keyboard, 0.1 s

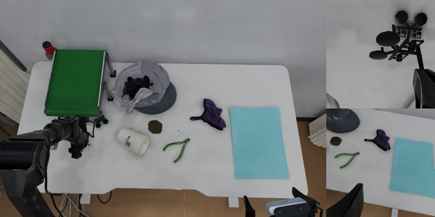R 281 761 48, -9 66 75, 98 -5 17, 125. L -303 1003 263, 0 100 6, 13 -6 99, 4. Camera 1116, -1 93 37, 100 1 0

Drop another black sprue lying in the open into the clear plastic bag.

L> d1 r2 w2 e1 x4
